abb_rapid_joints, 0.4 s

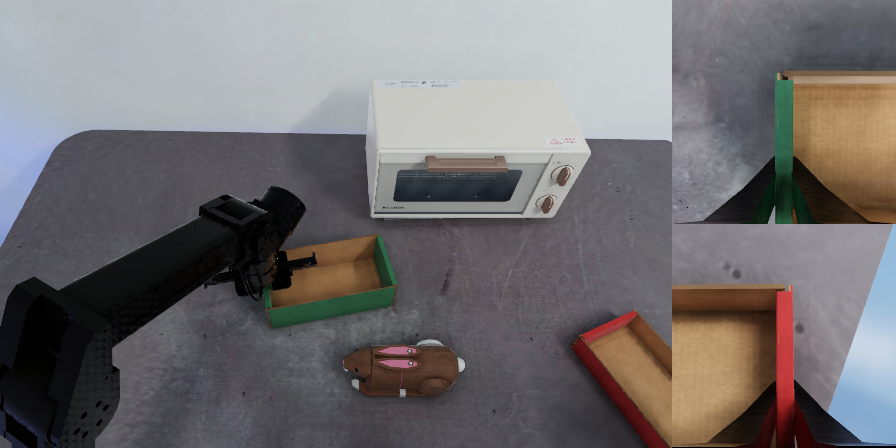R joints -62 70 28 -17 1 6, 125 -547 25, 19 -46 -87, -93 -38 0, 8. L joints -30 118 95 -53 -9 -40, 406 104 59, 26 4 -96, 20 -98 1, 8. Camera 3 -5 739, 62 -1 -79, -1 -100 1
T_ROB_R: MoveAbsJ [-62.0,69.9,28.1,-16.6,1.2,5.9], vmax, fine, tool0;
T_ROB_R: g_MoveTo 8.4;
T_ROB_L: MoveAbsJ [-30.0,118.3,94.9,-52.5,-9.3,-39.8], vmax, fine, tool0;
T_ROB_L: g_MoveTo 8.4;

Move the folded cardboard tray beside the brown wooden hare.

T_ROB_R: g_MoveTo 0.0;
T_ROB_L: MoveAbsJ [-30.0,118.6,94.1,-51.4,-9.7,-39.0], vmax, fine, tool0;
T_ROB_L: g_MoveTo 31.4;
